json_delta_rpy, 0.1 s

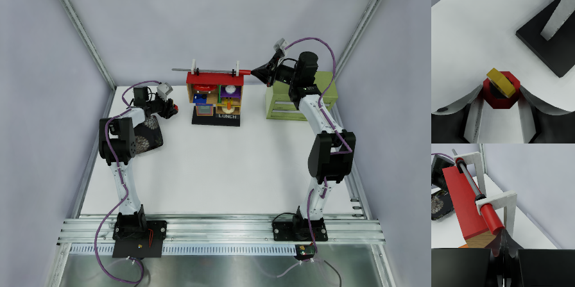R 515 -131 332, 50 87 -1, 87 -50 -1, 0. L 561 227 60, 61 -65 -45, -72 -70 4, 42. Camera -174 2 951, 51 1 -86, 1 -100 -1

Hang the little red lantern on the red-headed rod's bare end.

{"left": {"position": {"x": 0.4, "y": 0.1, "z": 1.5}, "rotation": {"roll": -0.1, "pitch": -0.2, "yaw": 0.0}, "grip": 0.00}}
